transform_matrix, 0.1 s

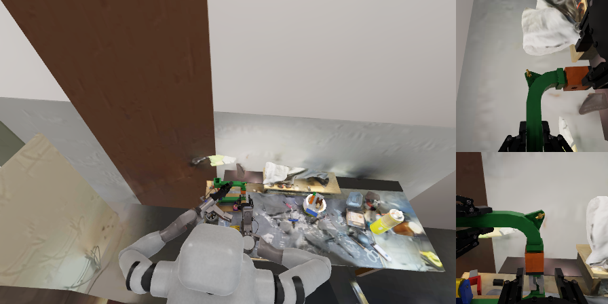R 458 -112 162, 100 9 -1, 9 -100 0, 43. L 490 -29 231, 77 -64 0, 0 0 -100, 20. Camera -102 -39 1193, 65 4 -76, 8 -100 2
right matrix: 0.005 0.090 0.996 0.458 0.003 -0.996 0.090 -0.112 1.000 0.002 -0.005 0.162; gripper: 0.043
left matrix: -0.642 -0.004 0.767 0.490 -0.767 0.002 -0.642 -0.029 0.000 -1.000 -0.004 0.231; gripper: 0.020

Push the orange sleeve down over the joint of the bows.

right matrix: 0.005 0.089 0.996 0.458 0.003 -0.996 0.089 -0.112 1.000 0.003 -0.005 0.162
left matrix: -0.642 -0.003 0.767 0.491 -0.767 0.003 -0.642 -0.034 0.000 -1.000 -0.004 0.229; gripper: 0.007
